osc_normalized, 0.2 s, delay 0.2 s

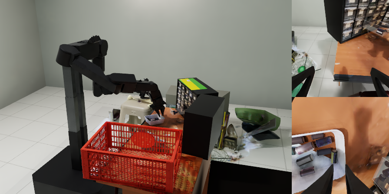R 577 4 52, 23 18 -96, 73 62 29, 20. L 439 233 103, 94 0 -34, 1 -100 2, 99. Camera 1076 -1668 822, -32 88 -34, 94 34 0

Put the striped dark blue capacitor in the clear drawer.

[0.015, 0.001, -0.045, -0.004, 0.000, 0.000, 0.60, 0.000, 0.000, 0.000, 0.000, 0.000, 0.000, -0.98]
